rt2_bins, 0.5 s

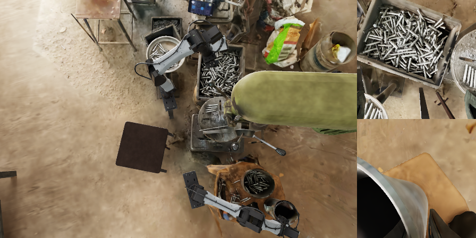R 509 -690 182, 44 -22 -87, -67 -73 -15, 18. L 273 357 641, 45 1 -89, 1 -100 0, 98. Camera -40 -110 1666, 5 18 -98, 96 -26 0

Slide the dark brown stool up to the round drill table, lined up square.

0 127 130 175 128 121 130 152 114 104 118 128 129 119 27
